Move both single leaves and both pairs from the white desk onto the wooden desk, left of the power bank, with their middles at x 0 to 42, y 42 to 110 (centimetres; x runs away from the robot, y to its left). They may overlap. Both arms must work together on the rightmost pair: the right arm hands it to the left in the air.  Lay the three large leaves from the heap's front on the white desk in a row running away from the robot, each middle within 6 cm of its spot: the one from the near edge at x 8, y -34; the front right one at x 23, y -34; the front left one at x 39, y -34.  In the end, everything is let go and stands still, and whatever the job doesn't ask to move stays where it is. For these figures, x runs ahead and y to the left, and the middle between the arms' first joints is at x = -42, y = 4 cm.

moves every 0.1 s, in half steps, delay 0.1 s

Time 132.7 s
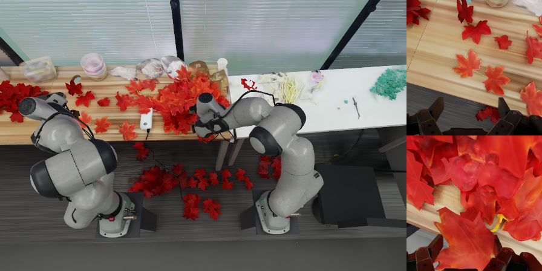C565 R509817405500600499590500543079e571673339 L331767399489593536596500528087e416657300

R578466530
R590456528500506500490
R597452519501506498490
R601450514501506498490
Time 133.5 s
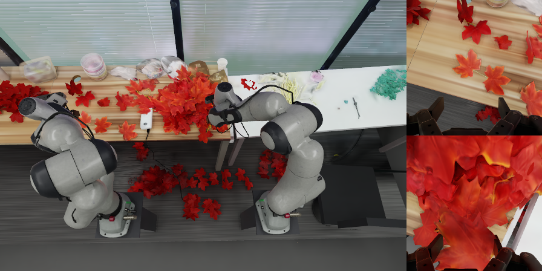C565 R531809416499600500592501539079e581668338 L331767399489593536596500528087e416657300

R593478506499506497490
R579480503
R583486502
R584492501499504497490
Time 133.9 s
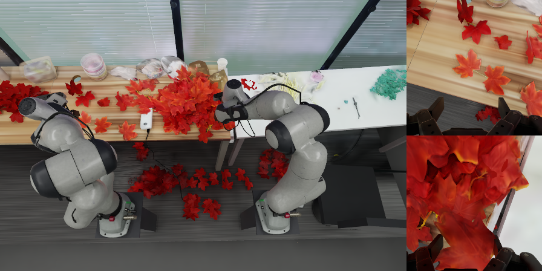C565 R542808419500600500593500536079e585667337 L331767399489593536596500528087e416657300

R592496501499506497490
R577496498
R577502498500506500490
R578508499
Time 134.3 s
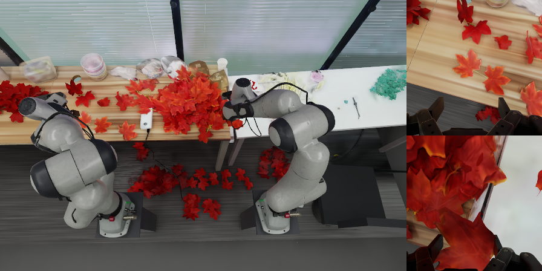C565 R554809421500600499594500534079e588666338 L331767399489593536596500528087e416657300

R586514501502504501490
R571510501
R573514501504504499490
R575520504504506499490
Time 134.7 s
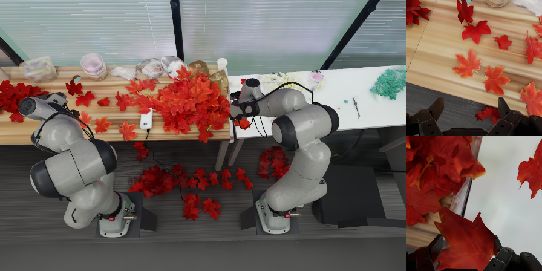C565 R566811422500600498595500532079e591666339 L331767399489593536596500528087e416657300

R583526504504506501490
R568522504
R572528505
R575530508503504499490
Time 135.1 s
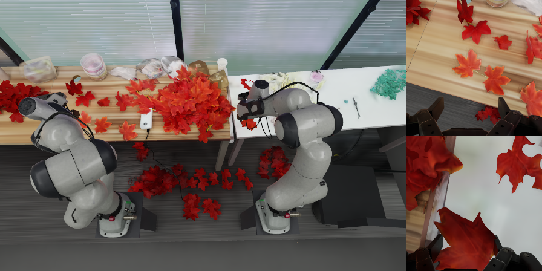C565 R577814423499600499595501530079e594666340 L331767399489593536596500528087e416657300

R575532508
R565544507
R551552506503504499490
R528558503
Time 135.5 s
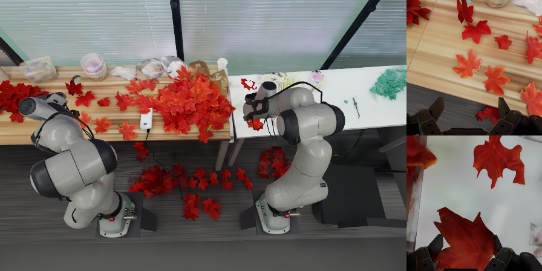C565 R588819424500600499596501528079e596668343 L331767399489593536596500528087e416657300

R514560503
R503544503
R500526506
R499510508
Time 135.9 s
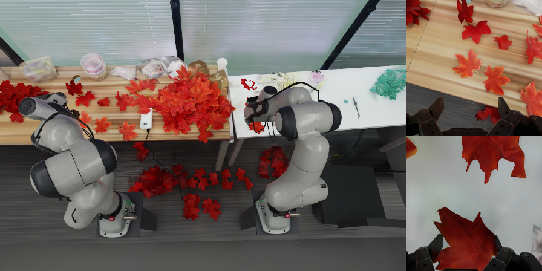C565 R590826423500600499596500527079e597671348 L331767399489593536596500528087e416657300

R498500512
R498496512502500501514
R498498512502500501509
R497498508500498500509
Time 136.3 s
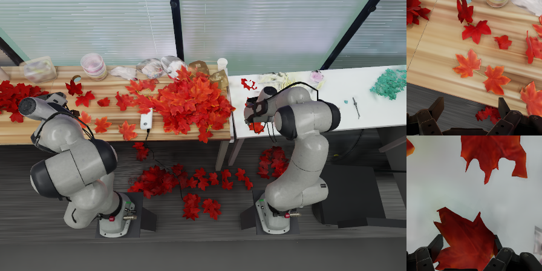C565 R590827424500600500596500527082e597672348 L331767399489593536596500528087e416657300

R499500504
hold
hold
hold
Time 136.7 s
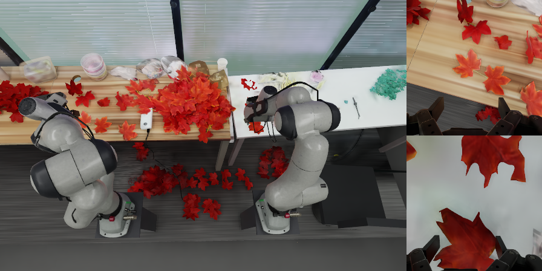C565 R590827424500600500596500528088e597672348 L331767399489593536596500528087e416657300

hold
hold
hold
hold
R501478498
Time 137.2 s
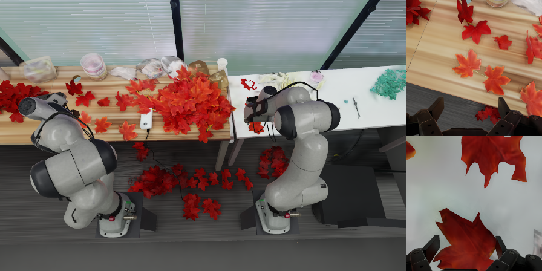C565 R590827424500600500596500528088e596672349 L331767399489593536596500528087e416657300

R501456498
R501414492508504501500
R503376484516506501500
R506350464530510506500
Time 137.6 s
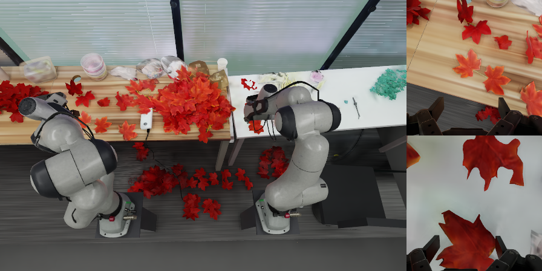C565 R590823426499600501596500528088e597670346 L331767399489593536596500528087e416657300

R509340440540516507500
R511342423546520509500
R509350415549522512500
R507376420542518512500
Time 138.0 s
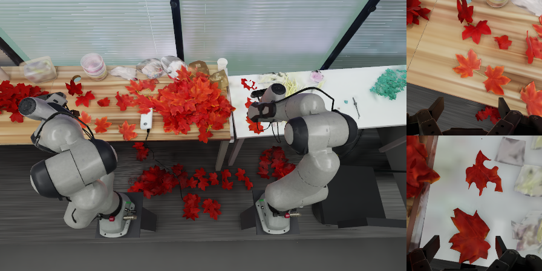C565 R590802425497598519597499523088e600660328 L331767399489593536596500528087e416657300

R504400430535516509500
R502436448523512506500
R501464465513510504500
R499482477509508503500
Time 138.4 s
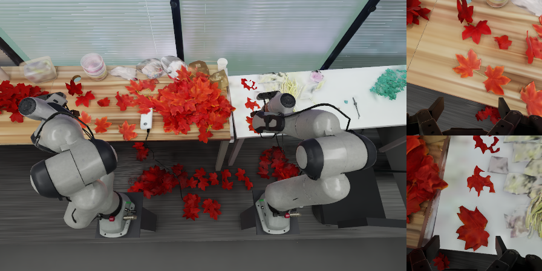C565 R591789418494594534598499518088e603654309 L331767399489593536596500528087e416657300

R501492485506506502500
R500494487506506502500
R499494489506506502500
R499494489504504501500
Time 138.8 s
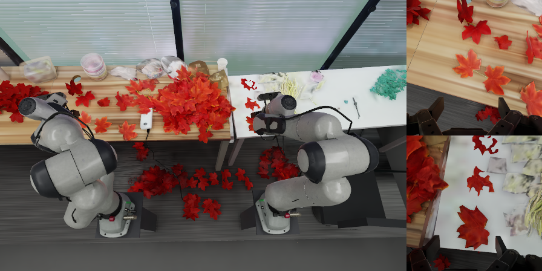C565 R591788417494593535599500517088e603654306 L331767399489593536596500528087e416657300

R497492489
R496490492
R497490497
R499494497
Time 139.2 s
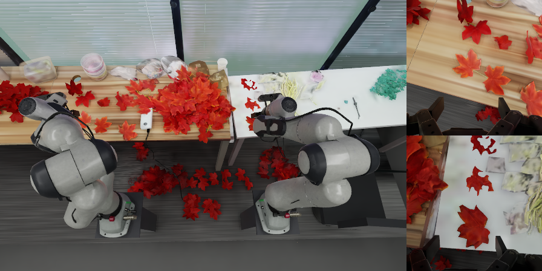C565 R591788415494593537599500515088e603654305 L331767399489593536596500528087e416657300

hold
hold
R500504500
R499504502
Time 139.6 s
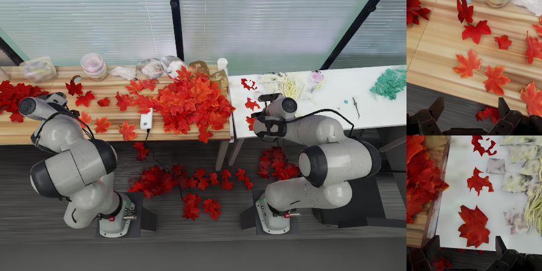C565 R591787415494593537599500515088e603654303 L331767399489593536596500528087e416657300

R501504503
R501504503
R501504503
R501504503
R501504503
R501504503
R501504503
R501502504
R501502504
R501502504
R501502504
R501502504
R501500504
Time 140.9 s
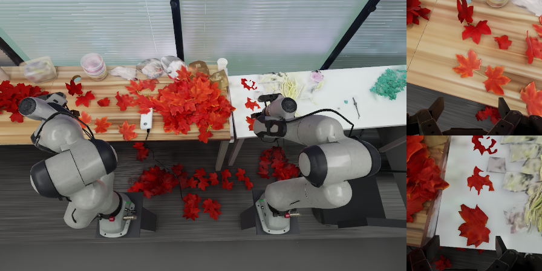C565 R591787415494593536599500516088e603654304 L331767399489593536596500528087e416657300

R501500504
hold
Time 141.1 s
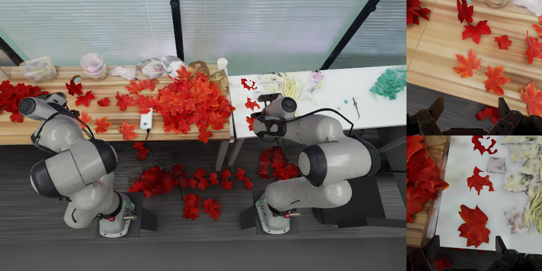C565 R591787415494593536599500516088e603654304 L331767399489593536596500528087e416657300

done
